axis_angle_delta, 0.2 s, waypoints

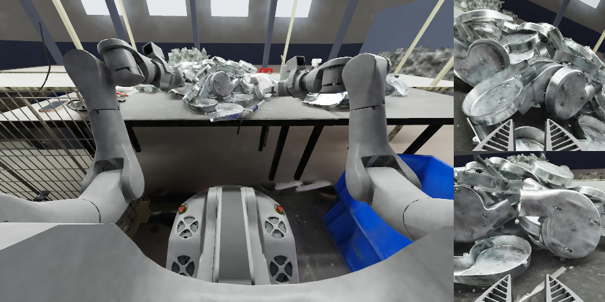R 501 -184 103, 90 29 -34, 29 -96 -5, 31. L 468 210 148, 93 -20 -29, -7 -92 39, 31. Base. Camera -240 24 276, 81 0 -59, 0 -100 1

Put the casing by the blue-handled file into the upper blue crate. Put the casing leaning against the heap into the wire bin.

right position: 0.1 0.1 -0.1; rotation: 0.06 0.55 0.83 0.8; gripper: 3.3
left position: 0.0 0.0 0.0; rotation: -0.80 0.14 0.58 0.3; gripper: 3.1
base: 0.9 -0.3 0.3
